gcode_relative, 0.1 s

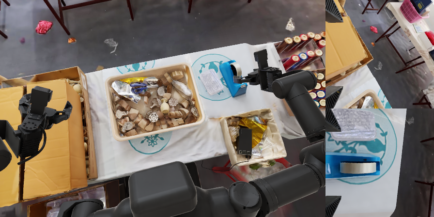R 526 -507 148, 52 10 -85, 18 -98 0, 108. L 443 347 406, 74 6 -67, -29 -87 -40, 107. Camera 142 -19 1119, 26 -4 -96, -16 -99 0

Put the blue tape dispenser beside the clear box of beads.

M2
